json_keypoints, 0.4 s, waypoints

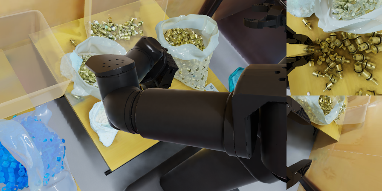R 376 -450 192, 77 29 -56, 36 -93 1, 94. L 280 64 17, -15 4 -99, -27 -96 0, 19. Camera 51 522 884, 26 -46 -85, -56 -79 25
{"right": {"points": [283.0, -485.2, 259.2, 355.3, -396.8, 191.1, 396.3, -503.6, 192.3]}, "left": {"points": [298.0, 59.5, 135.5, 274.8, 45.5, 17.0, 285.2, 82.8, 16.9]}}

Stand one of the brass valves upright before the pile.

{"left": {"points": [296.4, 60.2, 153.1, 275.0, 52.5, 34.5, 282.0, 77.5, 34.5]}}
